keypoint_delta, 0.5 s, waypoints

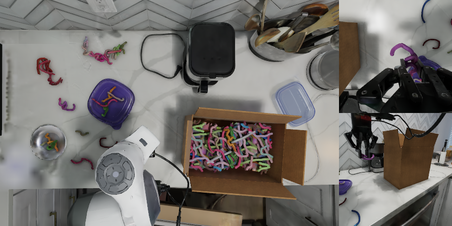R -92 767 -91, 0 100 0, -100 0 0, 25. Camera 967, 3 100 3, 100 -3 0

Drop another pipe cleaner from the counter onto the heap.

R608338508475501500526501499
